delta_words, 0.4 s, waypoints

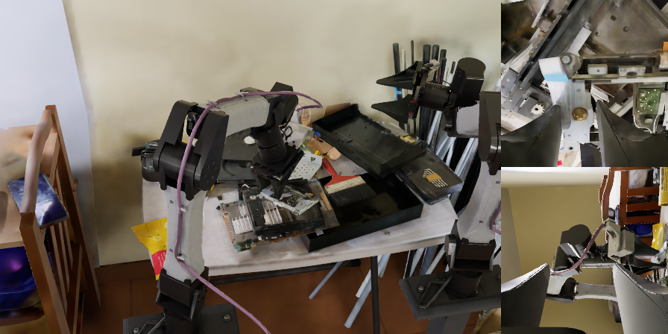R 287 685 1074, -93 -3 36, -3 100 -2, 60. L 50 860 944, 25 95 17, 77 -8 -63, 29. Camera 967, 0 64 77, 100 0 0

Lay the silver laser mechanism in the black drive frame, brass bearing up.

R right 0 tipaway 0 open 1 L down 10 near 3 tipaway 0 close 29
